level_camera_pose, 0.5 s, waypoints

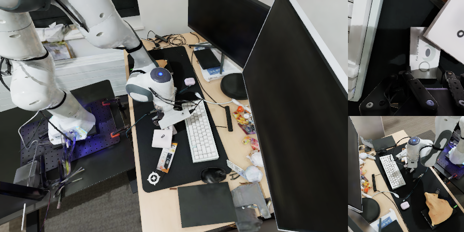R -43 751 405, 1 100 -1, -89 0 -45, 48. Camera 766, -1 86 51, 100 1 0
R489688351501600499411500455048

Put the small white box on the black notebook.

R490685358500600500411500454008
